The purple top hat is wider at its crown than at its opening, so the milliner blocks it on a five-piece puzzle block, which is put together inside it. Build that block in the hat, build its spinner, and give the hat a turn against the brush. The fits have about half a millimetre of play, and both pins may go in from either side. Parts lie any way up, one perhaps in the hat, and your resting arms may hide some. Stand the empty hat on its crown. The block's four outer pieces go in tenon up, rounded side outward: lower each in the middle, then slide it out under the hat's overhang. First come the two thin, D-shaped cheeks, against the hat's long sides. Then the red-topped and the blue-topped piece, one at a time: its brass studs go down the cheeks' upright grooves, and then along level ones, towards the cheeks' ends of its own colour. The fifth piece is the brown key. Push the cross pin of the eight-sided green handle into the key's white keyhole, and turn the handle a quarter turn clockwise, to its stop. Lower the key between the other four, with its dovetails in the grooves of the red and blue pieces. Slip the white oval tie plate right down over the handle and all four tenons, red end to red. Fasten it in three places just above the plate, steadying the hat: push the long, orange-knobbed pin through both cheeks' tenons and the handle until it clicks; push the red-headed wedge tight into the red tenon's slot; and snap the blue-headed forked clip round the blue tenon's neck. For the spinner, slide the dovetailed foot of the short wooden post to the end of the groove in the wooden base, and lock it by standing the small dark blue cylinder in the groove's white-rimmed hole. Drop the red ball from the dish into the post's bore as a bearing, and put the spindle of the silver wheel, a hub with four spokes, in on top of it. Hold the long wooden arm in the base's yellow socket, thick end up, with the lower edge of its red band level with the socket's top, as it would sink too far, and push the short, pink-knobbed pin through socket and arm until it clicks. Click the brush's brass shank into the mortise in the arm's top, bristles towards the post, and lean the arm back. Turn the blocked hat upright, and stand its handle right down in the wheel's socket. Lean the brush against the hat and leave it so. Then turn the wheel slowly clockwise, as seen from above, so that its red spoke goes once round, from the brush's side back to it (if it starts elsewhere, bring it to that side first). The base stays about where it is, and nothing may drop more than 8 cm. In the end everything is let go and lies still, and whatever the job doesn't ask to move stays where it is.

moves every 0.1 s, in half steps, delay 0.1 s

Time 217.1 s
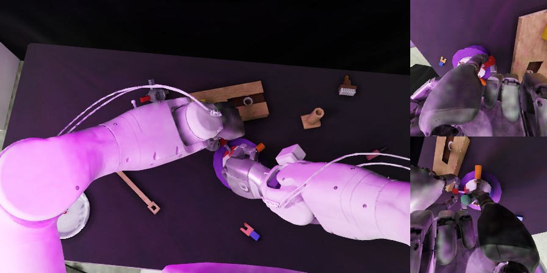C576 R521708288509577563599500485024e574594242 L507720302487599492577515562013e438620262

hold
L502500498
L504500496
L505500493
L505500493
L505500493
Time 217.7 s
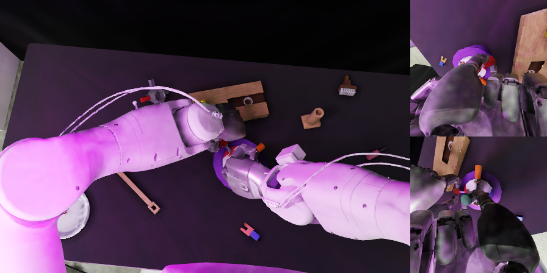C576 R521708288509577563599500485024e574594242 L508720301487599492577515562013e438620262

L506500495
L505500493
L507500493
L506500495
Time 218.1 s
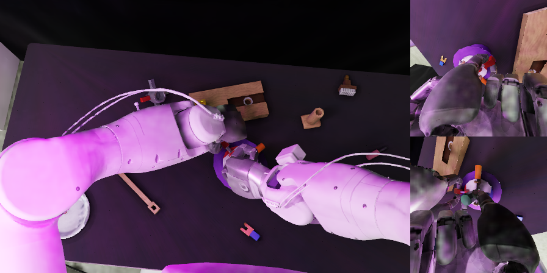C576 R521708288509577563599500485024e574594242 L509721301487599492577515562013e438620262

L507500493
L507500491
L509500491
L511500489500500500490
